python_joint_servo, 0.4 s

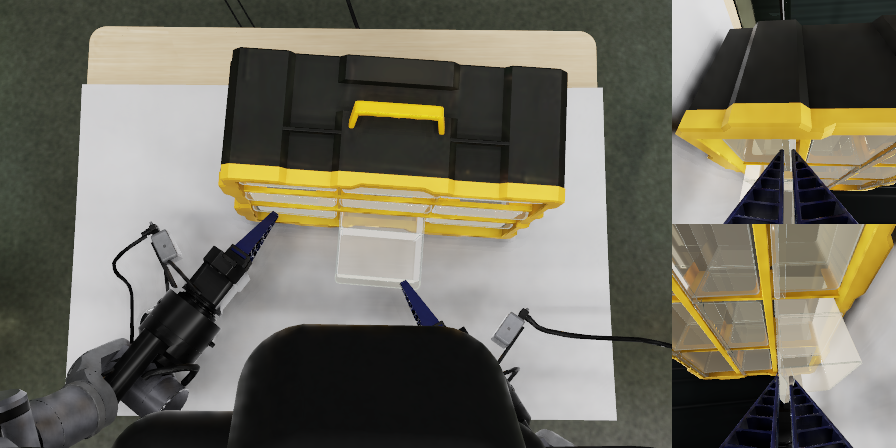R joints 9 -28 53 -64 -27 -60 -12, 226 -101 100, 88 47 -5, -4 -3 -100, 12. L joints -12 32 -69 -58 46 -57 12, 320 85 98, 82 -57 -5, 3 -3 100, 10. Camera 134 -5 1233, 16 0 -99, 0 -100 0
right.servo_j([0.157, -0.495, 0.929, -1.110, -0.464, -1.053, -0.205])
right.gripper.move(0.012)
left.servo_j([-0.211, 0.559, -1.203, -1.021, 0.800, -0.998, 0.202])
left.gripper.move(0.010)

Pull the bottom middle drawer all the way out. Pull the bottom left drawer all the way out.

right.servo_j([0.165, -0.497, 0.932, -1.110, -0.462, -1.062, -0.207])
right.gripper.move(0.000)
left.servo_j([-0.173, 0.572, -1.206, -1.047, 0.791, -1.014, 0.222])
left.gripper.move(0.000)
